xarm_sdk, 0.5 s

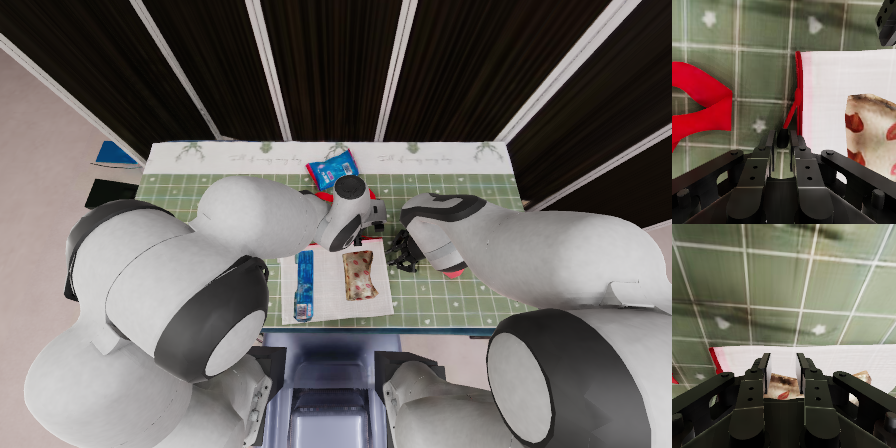R 368 -188 47, -6 48 -87, -99 -13 0, 24. L 450 -78 25, 2 -12 -99, -99 -10 -1, 12. Camera 153 -18 855, 37 1 -93, 4 -100 0
right.set_servo_cartesian([367.6, -187.6, 47.2, 179.8, 29.0, -82.9])
right.set_gripper_position(241)
left.set_servo_cartesian([449.8, -78.3, 24.6, -179.7, -7.1, -84.2])
left.set_gripper_position(119)

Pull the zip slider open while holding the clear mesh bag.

right.set_servo_cartesian([367.5, -187.5, 47.1, 179.8, 29.0, -82.9])
right.set_gripper_position(244)
left.set_servo_cartesian([450.0, -97.2, 35.7, -180.2, -6.1, -83.0])
left.set_gripper_position(1)
